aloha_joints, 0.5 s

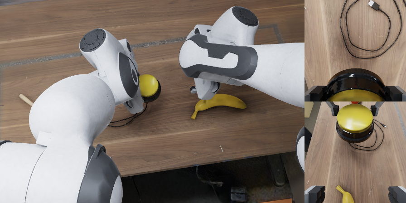R joints -32 12 41 -133 22 144 -54, 520 -135 193, 2 36 -93, 100 -2 1, 78. L joints -16 15 -4 -127 -32 145 -39, 519 24 173, -1 -34 -94, 100 0 -1, 71. Camera 27 65 1136, 41 -7 -91, -17 -99 0
[-0.287, 0.270, -0.074, -2.220, -0.564, 2.537, -0.683, 0.91, -0.565, 0.215, 0.720, -2.318, 0.384, 2.515, -0.945, 1.00]

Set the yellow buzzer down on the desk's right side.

[-0.287, 0.270, -0.074, -2.219, -0.564, 2.534, -0.683, 0.85, -0.582, 0.191, 0.798, -2.279, 0.568, 2.439, -1.015, 1.00]
